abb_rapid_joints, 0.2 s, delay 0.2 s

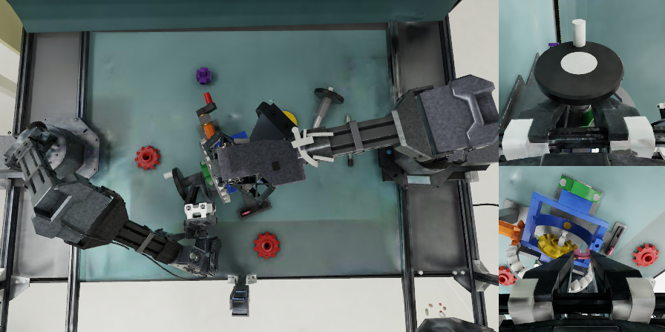R joints 10 26 -24 -5 94 146, -66 -9 178, 11 -9 -99, -72 -69 -2, 21. L joints -36 50 -4 60 119 126, -73 97 91, 100 8 3, -3 1 100, 21. Camera -161 -10 797, 16 -2 -99, -2 -100 2
T_ROB_R: MoveAbsJ [9.9,25.9,-24.3,-5.3,94.1,146.3], vmax, fine, tool0;
T_ROB_R: g_MoveTo 20.9;
T_ROB_L: MoveAbsJ [-36.0,49.8,-4.2,60.0,118.7,125.6], vmax, fine, tool0;
T_ROB_L: g_MoveTo 21.1;

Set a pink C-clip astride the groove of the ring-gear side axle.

T_ROB_R: MoveAbsJ [6.1,30.4,-31.0,-3.4,97.3,161.0], vmax, fine, tool0;
T_ROB_R: g_MoveTo 10.2;
T_ROB_L: MoveAbsJ [-36.3,49.8,-4.2,59.6,118.6,125.9], vmax, fine, tool0;
T_ROB_L: g_MoveTo 16.7;
